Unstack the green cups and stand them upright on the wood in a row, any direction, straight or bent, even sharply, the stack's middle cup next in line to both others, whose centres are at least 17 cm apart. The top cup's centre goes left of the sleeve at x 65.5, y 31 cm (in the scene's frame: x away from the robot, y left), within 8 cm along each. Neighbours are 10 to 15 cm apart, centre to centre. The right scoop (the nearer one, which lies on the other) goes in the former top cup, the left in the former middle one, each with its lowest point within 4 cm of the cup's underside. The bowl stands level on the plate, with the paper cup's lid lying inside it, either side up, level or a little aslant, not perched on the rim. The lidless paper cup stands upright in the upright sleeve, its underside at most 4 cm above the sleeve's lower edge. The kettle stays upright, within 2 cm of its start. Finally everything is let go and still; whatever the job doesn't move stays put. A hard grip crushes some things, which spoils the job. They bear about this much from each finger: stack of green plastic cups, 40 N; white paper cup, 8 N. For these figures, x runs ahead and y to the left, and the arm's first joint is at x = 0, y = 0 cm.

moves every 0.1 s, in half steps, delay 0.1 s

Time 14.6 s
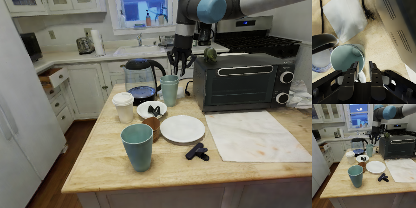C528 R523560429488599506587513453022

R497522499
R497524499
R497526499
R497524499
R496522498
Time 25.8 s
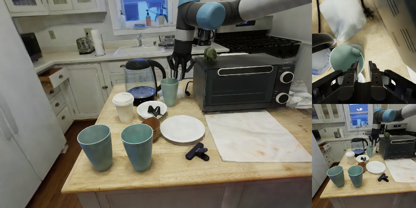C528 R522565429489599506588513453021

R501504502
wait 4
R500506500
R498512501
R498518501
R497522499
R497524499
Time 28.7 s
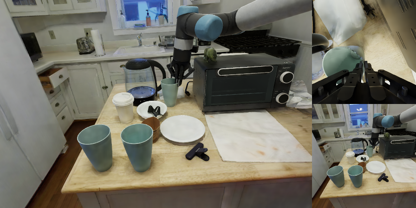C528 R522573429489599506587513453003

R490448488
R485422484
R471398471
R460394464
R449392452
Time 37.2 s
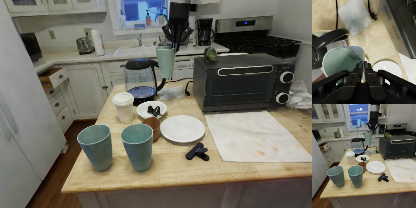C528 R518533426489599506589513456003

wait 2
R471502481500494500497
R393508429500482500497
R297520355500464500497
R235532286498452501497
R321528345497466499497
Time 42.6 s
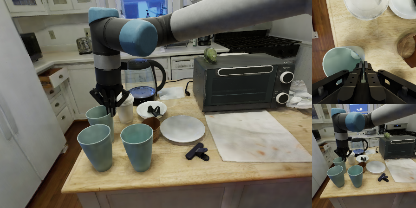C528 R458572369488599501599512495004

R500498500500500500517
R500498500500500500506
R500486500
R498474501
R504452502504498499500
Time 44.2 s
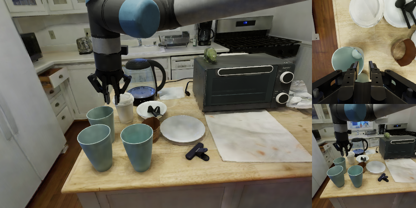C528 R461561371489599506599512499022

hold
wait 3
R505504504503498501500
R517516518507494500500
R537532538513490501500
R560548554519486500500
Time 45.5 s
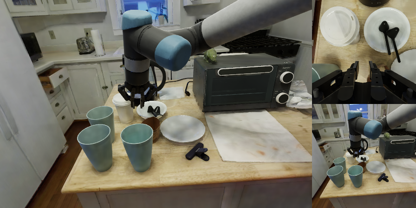C528 R481575385487596526598508518022

R605540525522486490500
R585530513517490493500
R556520509511494495500
R527510504
R509504503
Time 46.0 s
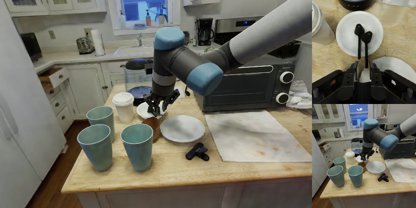C528 R500582389488591539596501528022

R506502501
R504502502
R503502501
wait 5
R502510503
R503518505
R503526508
R500528507
R500528507
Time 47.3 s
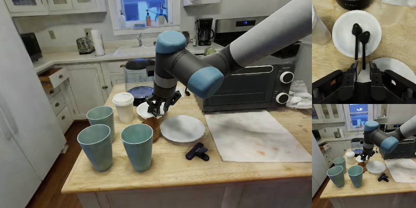C528 R501585390489591539596500527022

R500526507
R499518506
R499512503
R498506501
R498504501
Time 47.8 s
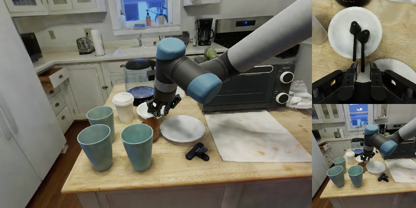C528 R501589392489591539596500527022

R497506499
R497504499
R498504501
R498504501
R498504501
hold
R498500501500498500478
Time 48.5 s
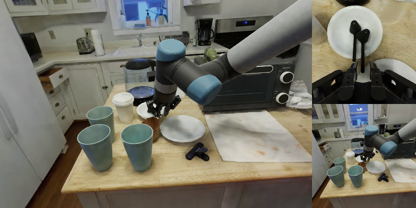C528 R501590392489591539596500527022

R498498501500498500478
R498498501500500500481
R500498500500500500492
R500484500500500500492
R500472500500500500492
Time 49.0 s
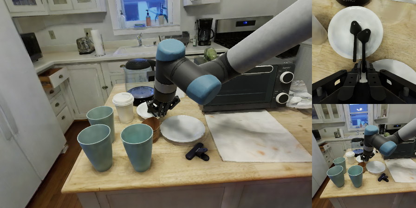C528 R501589392489591539596500528008

R501436497
R498408494497502499492
R492382477482504498492
R485376459469508496492
R481374446461510495492
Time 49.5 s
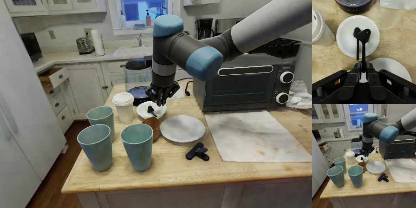C528 R500573389491594532596500526008

R481374446461510495492
R481374446459510496492
R480374444459510496492
R482382447462510496492
R484394451463510495492
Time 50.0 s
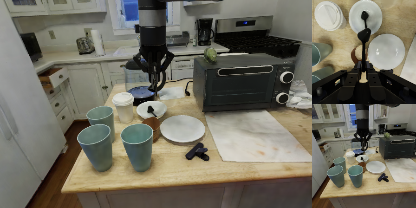C528 R496545377496600501598503518008

R490426466473506496492
R492452477482504498492
R497482492493502500492
R499492496
hold
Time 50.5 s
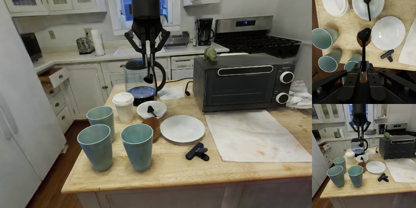C528 R494532370498599484599504514008

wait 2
R493510478492502498492
R473534422467504498492
R450554358441510493492
R437558321424516490492
R441542330427520488492
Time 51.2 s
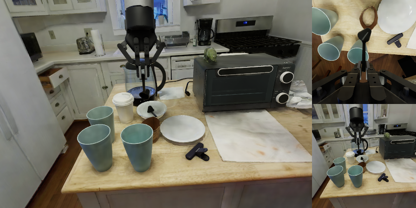C528 R488538354499592461600504508008

R457524380447516489492
R479508442477508494492
R493502486
hold
hold
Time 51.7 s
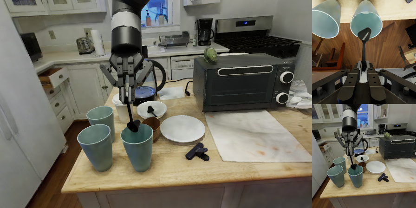C528 R481542335500577437600500499008

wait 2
R500508500
R500518500
R500526500
R502528499
R502530499
R502532499
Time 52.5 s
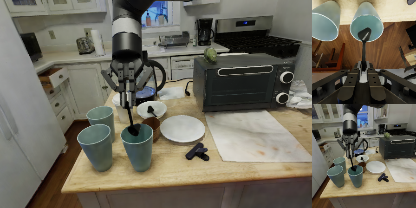C528 R481546335500578437600500499008

R503530501
R503530501
R503532501
R503532501
R503532501
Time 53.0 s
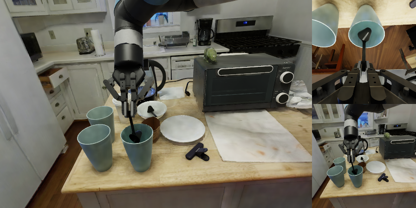C528 R481553335500578437600500499008

R503532501
R501534502
R503534501
R503534501
R503532501
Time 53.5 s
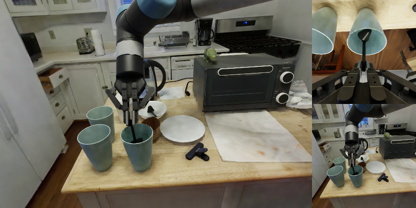C528 R482559335500578437600500499008

R504532502
R504534502
R504534502
R503534501
R503532501
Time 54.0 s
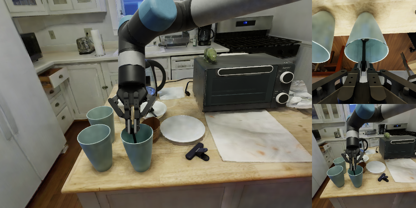C528 R482565335500578437600500499008

R503534501
R503534501
R504534502
R504530502
R504528502
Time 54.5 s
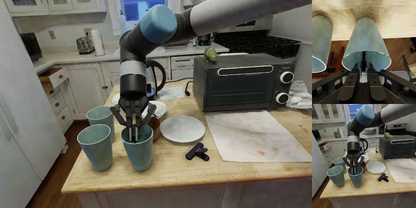C528 R482572335500578437600500499008

R503520501498500501514
R503512501498500501509
R503504501500500500509
hold
R503488501
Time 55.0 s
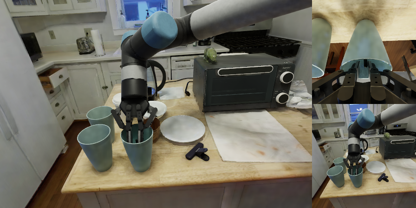C528 R482574335499578437600500499017

R500472500
R501434502
R499404503
R505386533517496503500
R510388563529494505500
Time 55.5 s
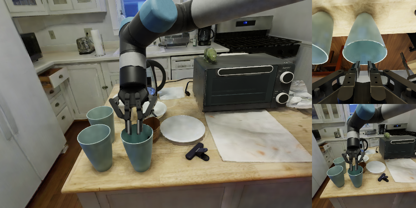C528 R483563335500578437600500499017

R515398581539492505500
R516404578538494506500
R511430557529496505500
R507448541519498504500
R502474518509498503500
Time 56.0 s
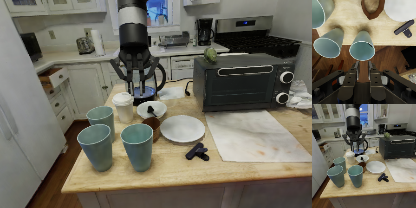C528 R485545350500591458600502504017

R501482509
R501490502
R501492502
R501492502
R500492500
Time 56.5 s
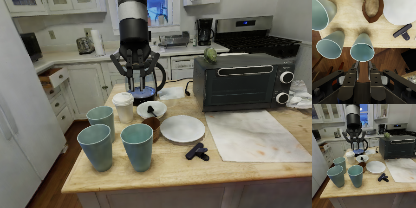C528 R485543352499592460600503505017

R500494500
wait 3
R499502503
R497510509504500499500
R494522520508498502500
R492538532514496503500
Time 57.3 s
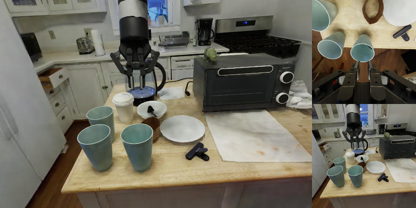C528 R485542353498593463600504505017

R490554540516492506500
R489564548520492506500
R487572554523490506500
R489578560526490507500
R490582562529490507500
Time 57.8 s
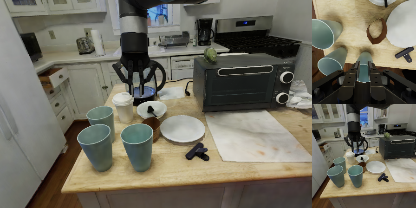C528 R483553364495597478599508512017

R491584563530490506500
R495582565532490505500
R497580564535490506500
R500576562537492505500
R505572559537494505500
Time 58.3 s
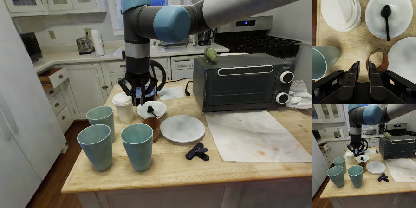C528 R481569379489599505597509522017

R510566556537494505500
R513560549537494505500
R519552543535496503500
R522544538534498504500
R527538530533498502500
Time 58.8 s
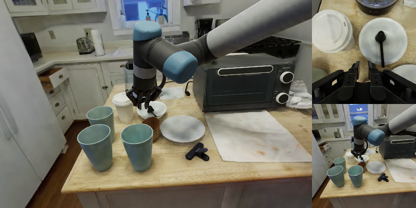C528 R483580392484593534596506528017

R528532525531498504500
R531528518527500501500
R530524514525500502500
R530520509522502500500
R528518506519502500500
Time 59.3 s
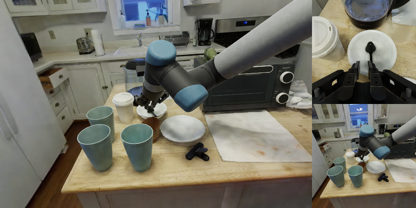C528 R489583398481581555595502530017

R524514503514502500500
R519514500510500501500
R512514497
R507516496
R503514498
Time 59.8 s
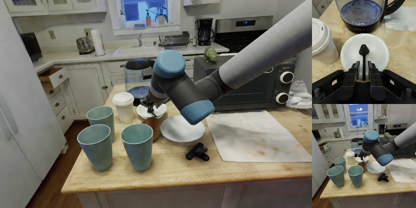C528 R493583399480575563596500529017

R502512496
R502512496
R502508499
R500506500
hold
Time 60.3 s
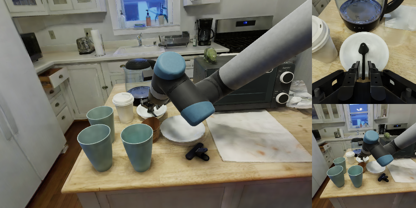C528 R494585398481576563596500529017

hold
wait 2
R499508503
R498516504
R496522508
R497522509
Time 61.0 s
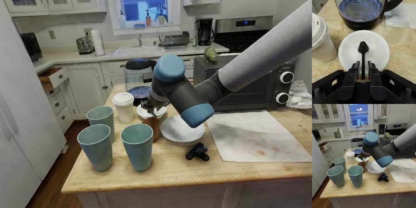C528 R494587399481576562596500529017

R497522509
R497520509
R497514507
R499506506
R499502503
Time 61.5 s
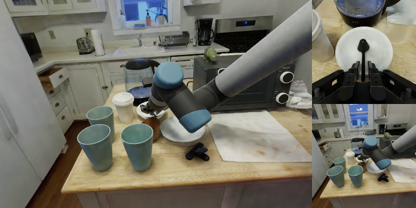C528 R493592400481576562596500529017

R499500503
R499500503
R498500504
hold
hold
R501500502
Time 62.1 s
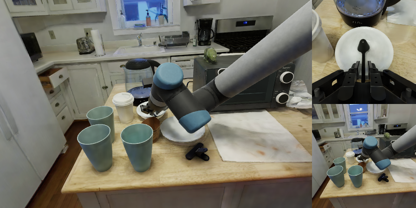C528 R493592401481576562596500529017

R501502502
R500500500502500499483
R500500500502500499483
R500498500500500500485
R500500500500500500491
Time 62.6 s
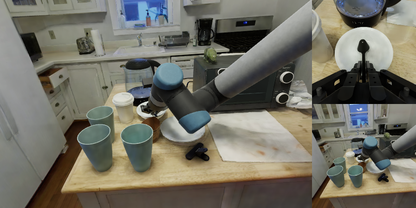C528 R493592401481575563596500529009

R500488500500500500491
R500476500500502500491
R500444500
R500420500
R492394491494502502491
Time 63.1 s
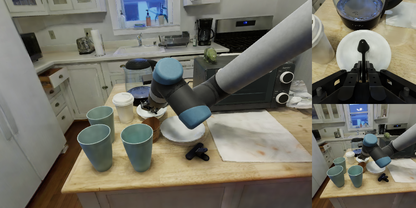C528 R493587401482576562596500529009

R486386483487506502491
R477380469475512502491
R475382462469516501491
R470382455465518501491
R470384455465518501491
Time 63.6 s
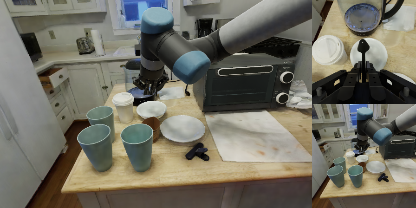C528 R489563395486585550598504521009

R469384453466516503491
R469384453466516503491
R473394455468516502491
R476402460471514503491
R482434473479510502491
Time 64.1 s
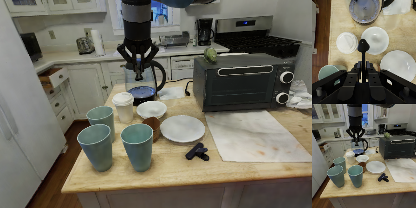C528 R483539385490596526599509506009

R488456482487506502491
R495484492494504499491
R497494495
hold
hold
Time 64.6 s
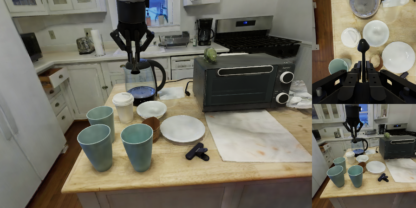C528 R481531382490598519600510501009

hold
R490506488496502501491
R465524458482506505491
R432548415461514509491
R406562375442522510491
R397564350432528506491
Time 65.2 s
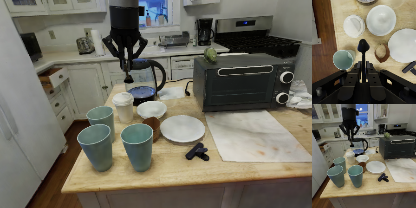C528 R473537373488599504599513494009

R399554342429530501491
R412540352433530496491
R430526379445526493491
R455514420465518494491
R479506464483508497491
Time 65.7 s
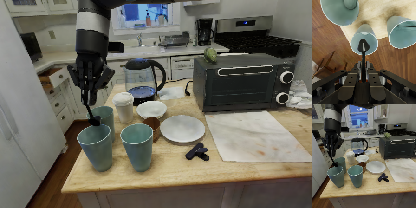C528 R453547341484590459594502467009

R495502489
hold
hold
hold
hold
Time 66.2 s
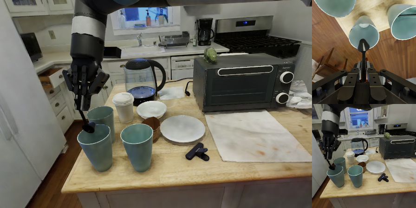C528 R452547338484588455594499465009

R500506500
R500514500
R500522500
R500526500
R501526502
R503526501
R503528501
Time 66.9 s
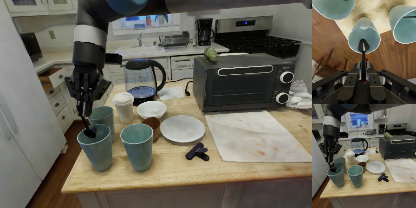C528 R452552338484588455594500465009

R503528501
R501526502
R501528502
R501528502
R501530502
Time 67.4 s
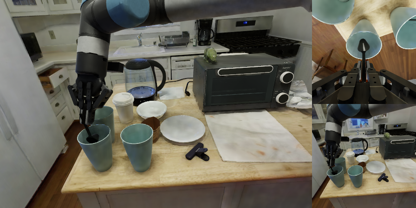C528 R452558338484588455594500465009

R503532501
R503534501
R504534502
R502532503
R502532503
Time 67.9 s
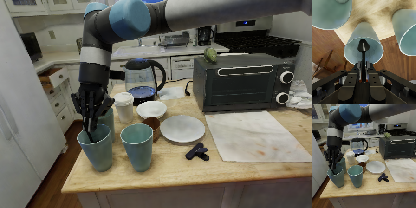C528 R452564338484588455594500465009

R501532502
R501534502
R504534502
R504534502
R504534502
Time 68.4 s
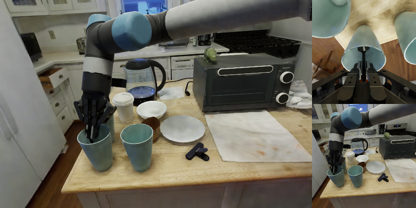C528 R452570338484588455594500465009

R501532502
R503530501
R503520501500500500514
R503512501500500500508
R501504502500500500508
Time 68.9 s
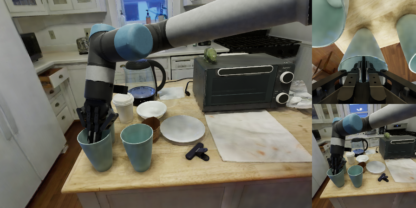C528 R452575338483588455594500465014

hold
R501488502
R501474502
R501438502
R501406502
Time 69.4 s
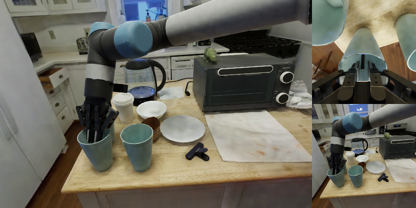C528 R453573338484588455594499465018

R515386519509506503500
R531388537516512506500
R555400562527520511500
R565410574530522514500
R569420576532524512506
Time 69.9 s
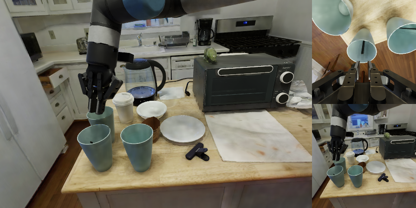C528 R459552346477591466590507458018

R564426573531522511506
R546446551523516509505
R532462534516512506500
R514480515507506503500
R509488506
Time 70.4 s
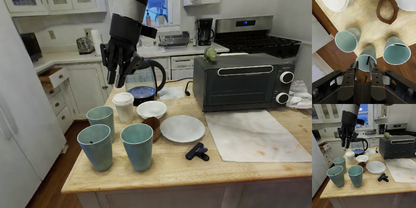C528 R470540358467594487583522449024

R501494502
R501494502
R501494502
R503496501
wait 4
R501502504
R501516516503502501500
R505534533507504503500
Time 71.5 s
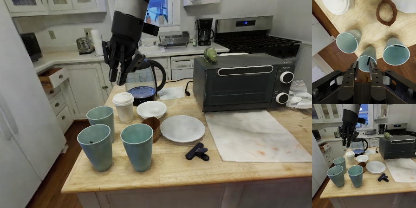C528 R471539359467594488583523449024

R509556549511508505500
R515574562513510506500
R521588572516512506500
R529598577519514507500
R539602577520516508500
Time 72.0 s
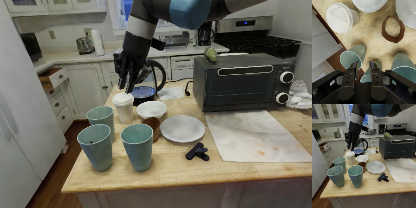C528 R474552372462592501578532446024

R548602576522516507500
R556600571522516507500
R563596564522518507500
R568590553523518509500
R571580547522518507500
